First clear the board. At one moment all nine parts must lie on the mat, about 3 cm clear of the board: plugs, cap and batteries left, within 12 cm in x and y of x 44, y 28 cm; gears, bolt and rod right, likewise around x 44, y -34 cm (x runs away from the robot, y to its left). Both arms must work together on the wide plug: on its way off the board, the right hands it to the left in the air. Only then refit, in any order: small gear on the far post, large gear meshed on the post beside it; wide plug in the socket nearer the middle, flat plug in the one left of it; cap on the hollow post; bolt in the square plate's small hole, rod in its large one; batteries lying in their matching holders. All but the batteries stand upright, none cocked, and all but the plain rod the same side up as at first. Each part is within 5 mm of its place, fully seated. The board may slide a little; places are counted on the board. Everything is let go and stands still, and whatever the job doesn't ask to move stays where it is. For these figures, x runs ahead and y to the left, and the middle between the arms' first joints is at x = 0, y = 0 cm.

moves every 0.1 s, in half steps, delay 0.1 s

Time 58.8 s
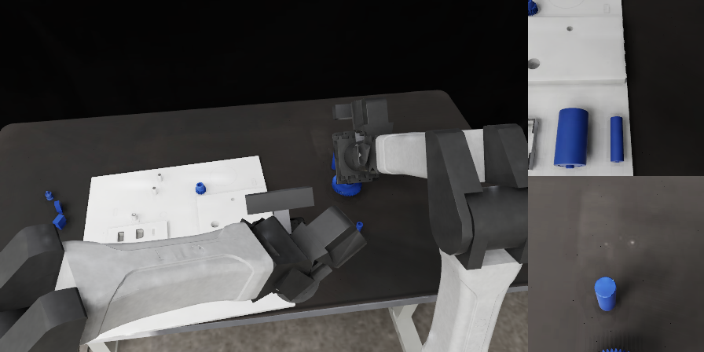C547 R542669405492572568599500512030 L506656342493570571599497514023

R498516510508498502490 L503520495496498507500
R498518508508498502490 L503520495498498508500
R496522507506498501490 L503520495498500508500
R496516507506498501490 L499518496498500508500
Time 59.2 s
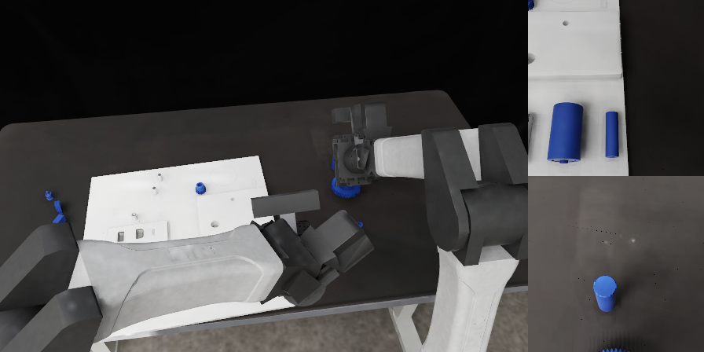C547 R542671406492572569599500512030 L508657341492570571599497514023

R496510507506498501490 L497516497496500507500
R498504508508498502490 L494512499496498507500
R498502508508498502490 L494512500497498505500
R498502508508498502490 L494514499499498506500
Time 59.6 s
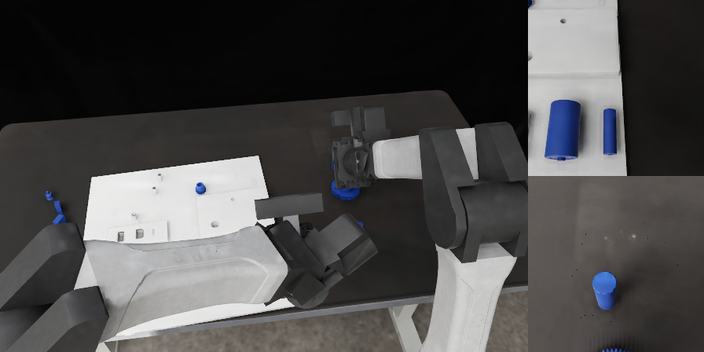C547 R542673406492572569599500512030 L509658341492570571599498514023

R496502507506498501490 L492516498499500506500
R497500505 L492514498499500506500
R497500505 L492510498
L494508499
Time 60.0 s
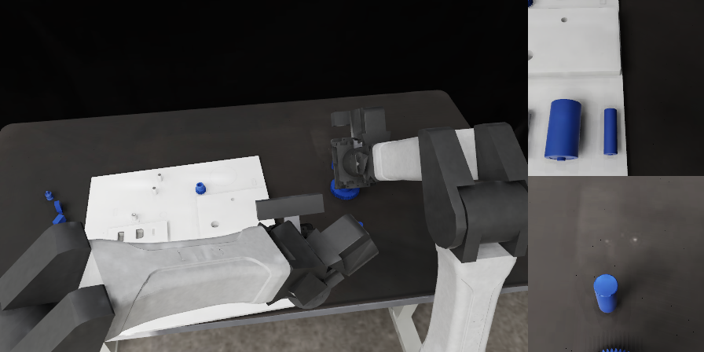C547 R542673407491571570599500512030 L509658341491570571599499514023

L494506499
L494506499
L494506499
L497504497
